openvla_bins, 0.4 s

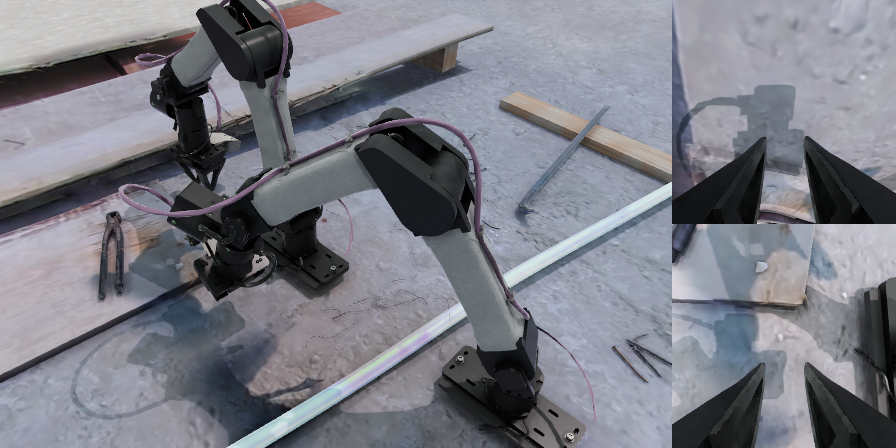R -185 100 903, -27 46 85, 76 -45 48, 39. L -287 -91 1158, 0 76 65, 81 38 -45, 38. Camera 713, 0 -77 -64

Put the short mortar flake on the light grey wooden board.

161 146 102 120 125 117 114 156 110 149 129 148 145 98
